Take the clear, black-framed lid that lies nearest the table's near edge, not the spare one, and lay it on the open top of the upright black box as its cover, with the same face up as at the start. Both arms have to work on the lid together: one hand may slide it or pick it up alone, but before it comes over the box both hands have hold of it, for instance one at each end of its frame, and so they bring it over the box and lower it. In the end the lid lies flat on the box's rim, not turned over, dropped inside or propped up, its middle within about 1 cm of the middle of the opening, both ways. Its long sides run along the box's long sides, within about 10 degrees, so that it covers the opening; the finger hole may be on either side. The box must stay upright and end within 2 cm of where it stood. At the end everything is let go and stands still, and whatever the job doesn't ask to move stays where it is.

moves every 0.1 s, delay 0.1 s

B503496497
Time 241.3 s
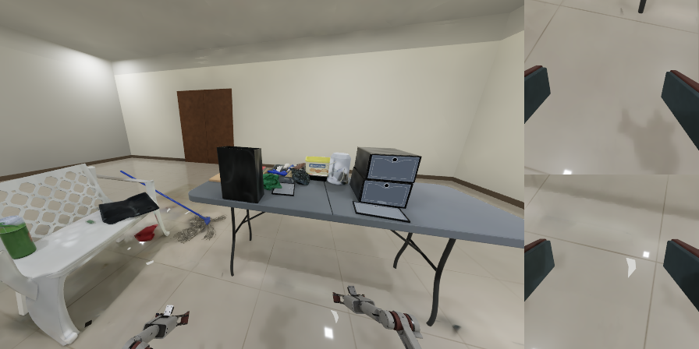C516 R599694407501565576600500500078e604655259 L406706393502566575600500497078e396657245 E500517

B505492496
R499498500 B508488495
B510485494
B512484493
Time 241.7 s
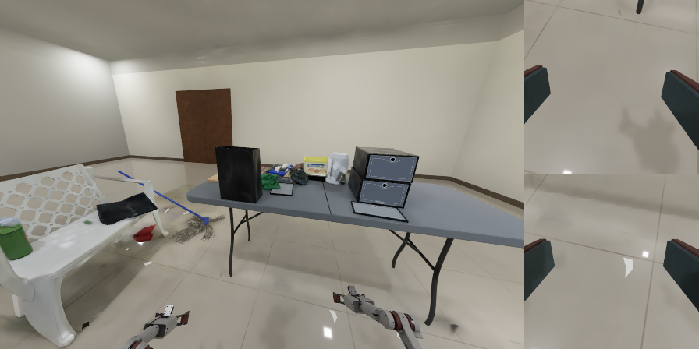C516 R599694407501565576600500499078e604655259 L406706393502566575600500497078e396657245 E500517

B512484493
B512484493
B512484493
B512484493
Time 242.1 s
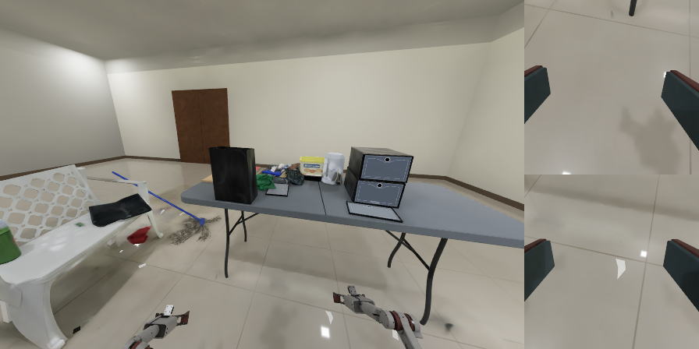C516 R599694407501565576600500499078e604655259 L406706393502566575600500497078e396657245 E500517

B512484492
B512484492
B511484493
B511484493
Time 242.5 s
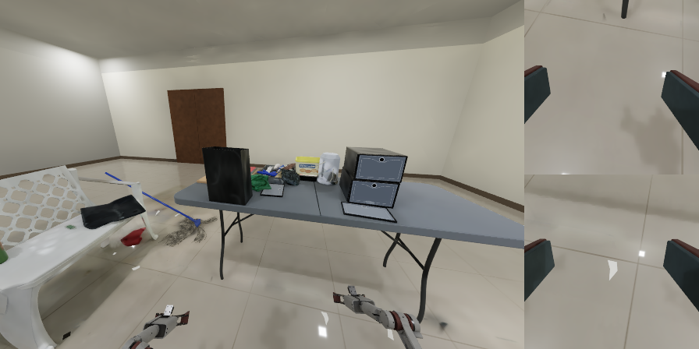C516 R599694407501565576600500499078e604655259 L406706393502566575600500497078e395657245 E500517

B511484493
B512484493
B512484493
B512484493
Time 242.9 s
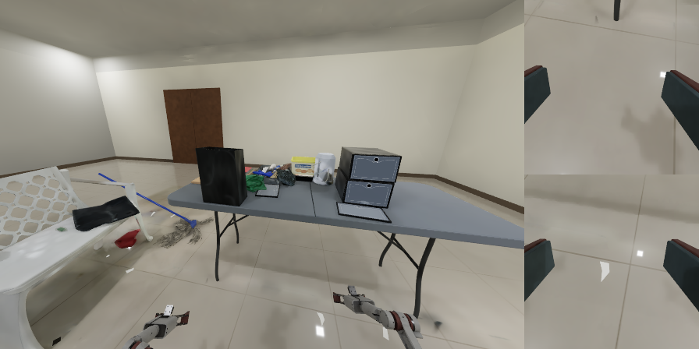C516 R599694407501565576600500499078e604655259 L406706393502566575600500497078e396657245 E500517

B512484493
B512484492
B512484492
B512484493
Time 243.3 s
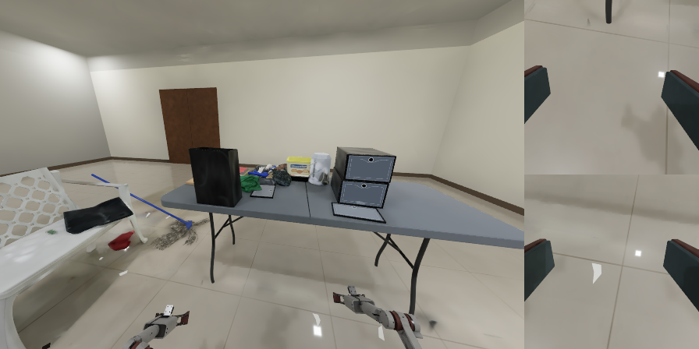C516 R599694407501565576600500499078e604655259 L406706393502566575600500497078e395657245 E500517

B512484493
B512484493
B512484493
B511484493
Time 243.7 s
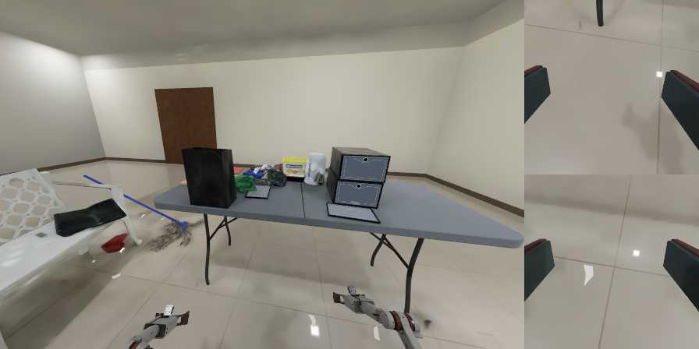C516 R599694407501565576600500499078e604655259 L406706393502566575600500497078e395657245 E500517

B511484493
B511484493
B512484492
B512484493
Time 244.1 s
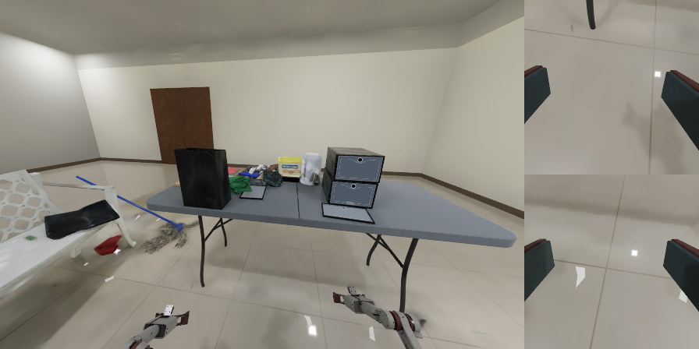C516 R599694407501565576600500499078e604655259 L406706393502566575600500497078e396657245 E500517

B512484493
B512484493
B512484493
B512484493
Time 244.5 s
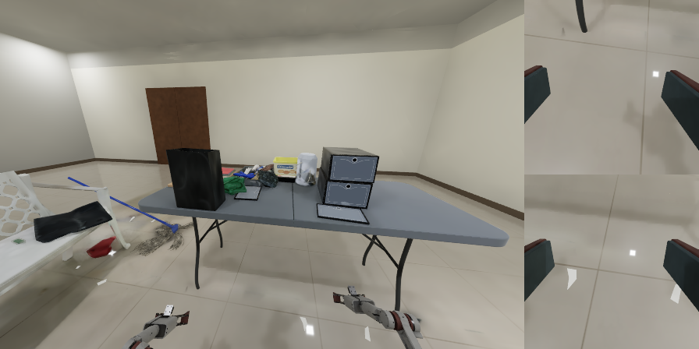C516 R599694407501565576600500499078e604655259 L406706393502566575600500497078e396657245 E500517

B512484492
B512484493
B512484493
B512484493
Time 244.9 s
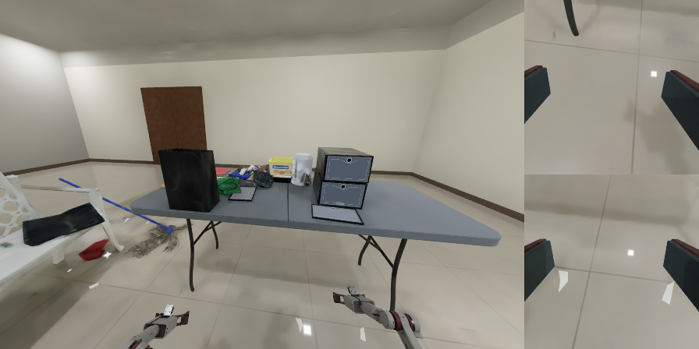C516 R599694407501565576600500499078e604655259 L406706393502566575600500497078e396657245 E500517

B512484493
B511484493
B511484492
B511484492
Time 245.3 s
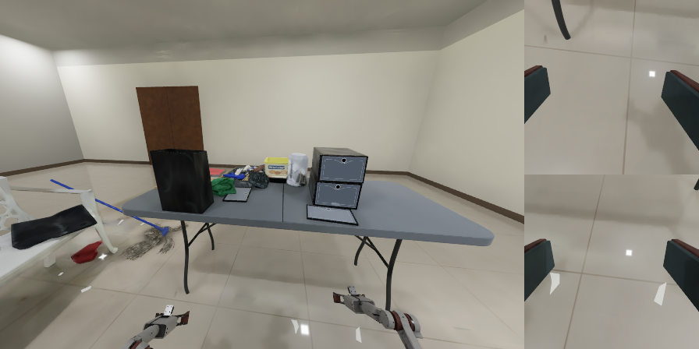C516 R599694407501565576600500499078e604655259 L406706393502566575600500497078e396657245 E500517

B512484493
B512484493
B512484493
B512484493
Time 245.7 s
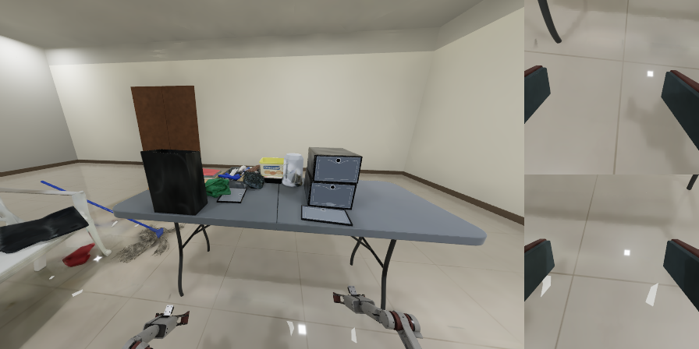C516 R599694407501565576600500499078e604655259 L406706393502566575600500497078e395657245 E500517

B509489495
B506493497
B504496498
hold
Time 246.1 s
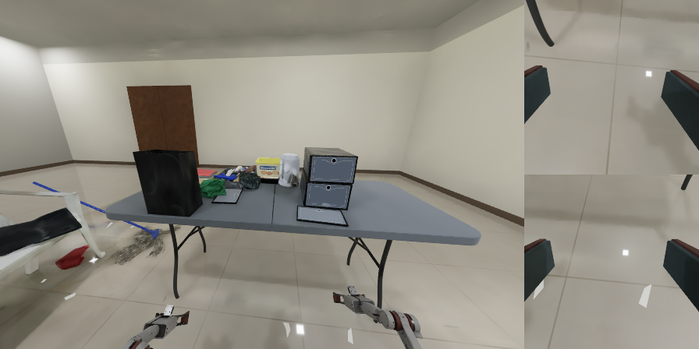C516 R599694407501565576600500499078e604655259 L406706393502566575600500497078e395657245 E500517

hold
hold
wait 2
R498486497500503504500 L518484501499498496500
R497472494499505508500 L536467503498497492500
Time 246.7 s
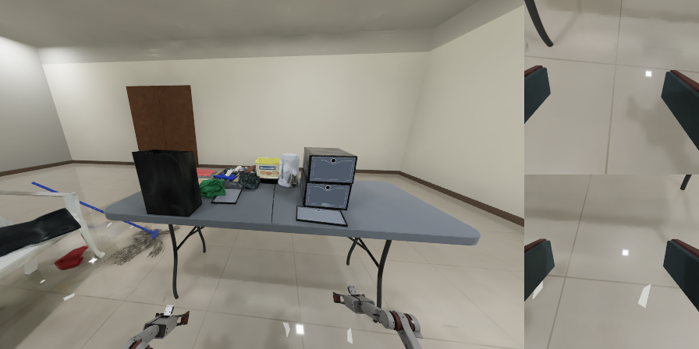C516 R599693407501566576600501499078e604655260 L407706393503567574600499497078e397657246 E500517

R497467494499506510500 L542461505498497490500
R498467495499506510500 L541462504498496490500
R498467495499506509500 L542461505498496490500
R498466495500506509500 L542461505498497490500
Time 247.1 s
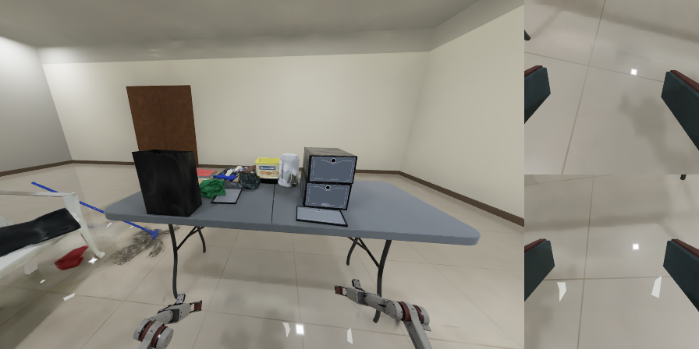C516 R598680404498567574598515490078e600655261 L424691394508570571599485503078e409658252 E500517

R497466495500506510500 L542460505498497491500e517496524
R498467494499506510500 L542461504498496491500e512495527
R498467494499506509500 L541461505498497491500
R498466495499506509500 L541461505498497490500
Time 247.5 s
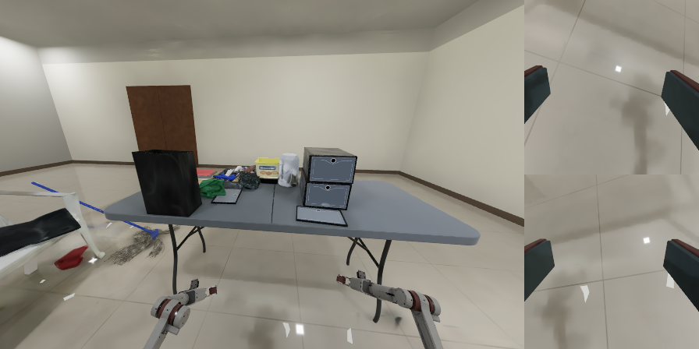C516 R597666401495568573594529480078e597654265 L442674395514571569595472510078e418656262 E500517

R497466495500506510500 L542460505498496490500e513491530
R497466495500506510500 L542461504497496491500e506490532
R497467495499506509500 L540460505498497492500
R498466495499506509500 L541460505498497491500
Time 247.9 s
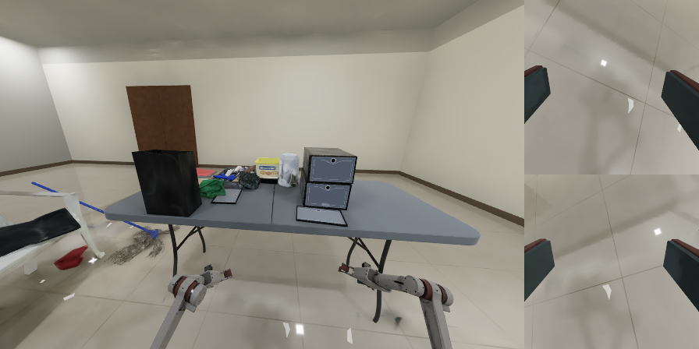C516 R595652398491568573586542471078e593652272 L460658396520572567589459518078e426651274 E500517

R498466495500506510500 L542461504498497490500e514485529
R498466495500506509500 L542460504498497490500e507484531
R497466495499506509500 L539461504498497492500
R497465495500506510500 L541461504498496491500
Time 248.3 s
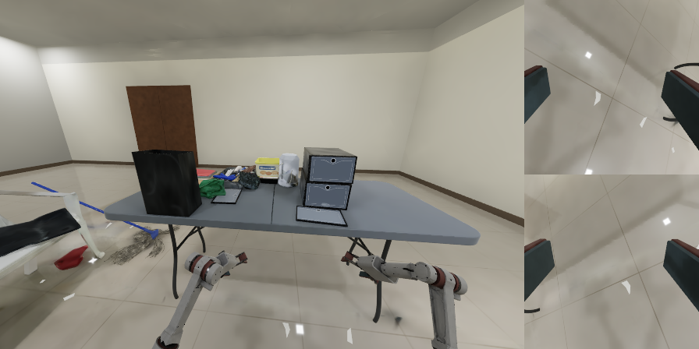C516 R594638395489568573576553462078e589648280 L477641397527571565581447524078e435644285 E500517

R498466495500506510500 L542461504498497491500e515479527
R498466495499506509500 L542461504498497491500e503479532
R497465495499506509500 L539460505498497492500
R497465496500506510500 L540460504498497491500
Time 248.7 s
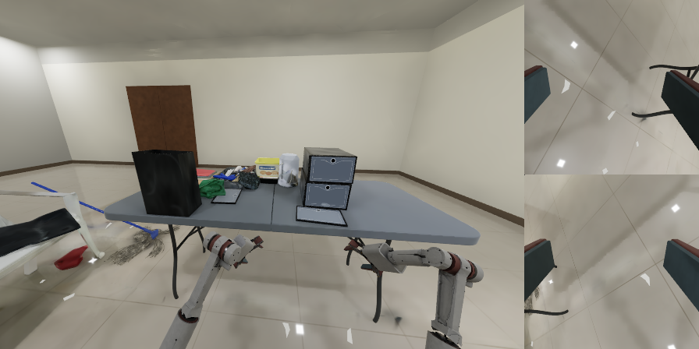C516 R593623393486567573563563455078e585642291 L495625398533570564571438532078e442634297 E500517

R498466499500506510500 L540461506498496491500e496472535
R499466502500506509500 L539462509498497492500e494469537
R499465507500506509500 L537463513499497492500
R499465510499506509500e501475529 L537463514499497492500
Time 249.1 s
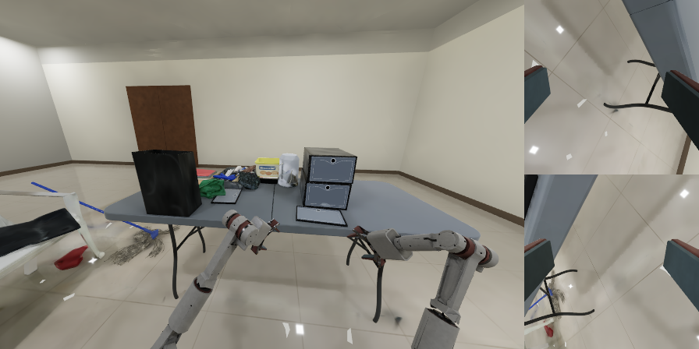C516 R592609392483565574549571449078e583634302 L513609401539568562560430539078e443621311 E500517

R499466514499505510500e502473529 L538465516498497492500e496459533
R501466518500505509500 L537465520498497493500e495454533
R500466521499506509500 L535465522498497493500
R500466522499506510500 L535465523498496492500
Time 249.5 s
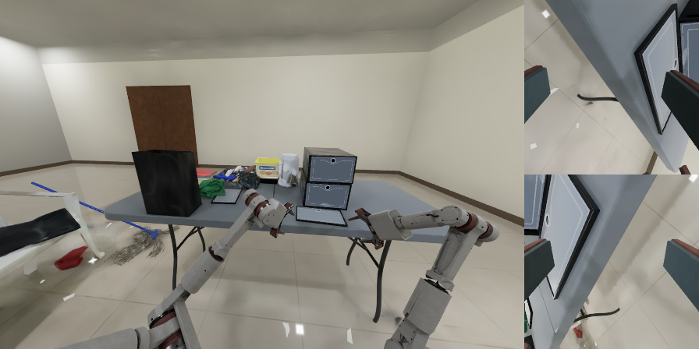C516 R592594399480564575533576444078e582622314 L530594408545565562548424544078e444604323 E500517

R500465522500506510500 L536465522498497493500e497445524
R500465523499506509500 L535465522499497493500e496440523
R500480513499503505500e505483512 L517479514500498497500
R500494503e507498502 L502494504
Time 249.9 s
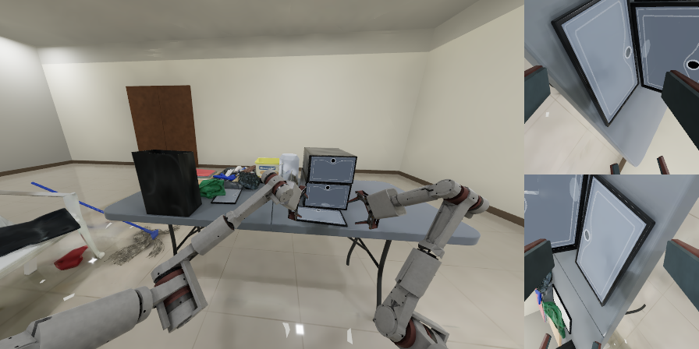C516 R592581408478562576517579441078e581610323 L546580416549561562537421549078e445583331 E500517

hold
hold
hold
R496502504500499500500 L500500499
R493503509 L500500498
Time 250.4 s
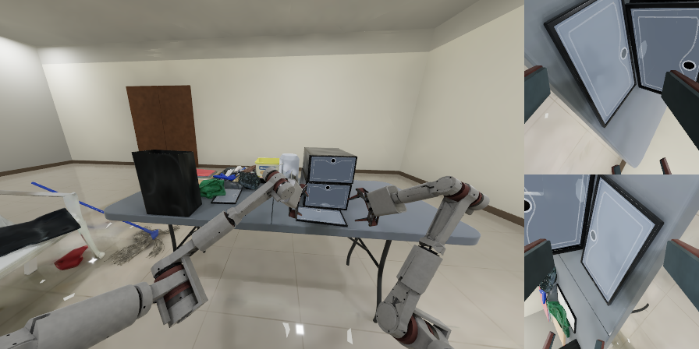C516 R592580409478561576517579441078e582609323 L546579417549561562537421549078e444581332 E500517

R492505510500498500500 L499501498e488493506
R492505510 L499500498e485491508
R492504511499498500500e505502500 L497499500
R492504511e507501501 L499500498
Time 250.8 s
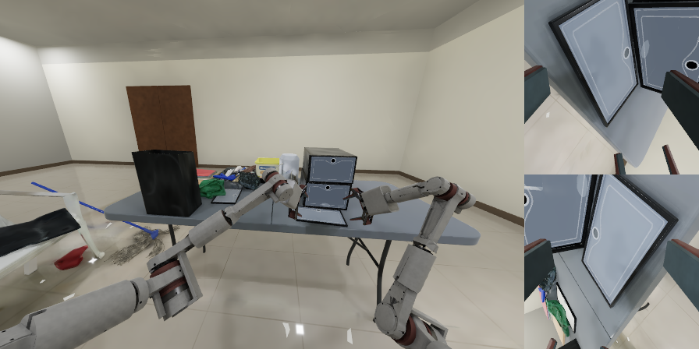C516 R589581413476561575518579441078e581609323 L546580416549562562538421549078e441579334 E500517

R494505510500499499500 L499500498
R494504508 Le493496504
R494504508499498500500 L500500499e492495504
R492504509 L498500499
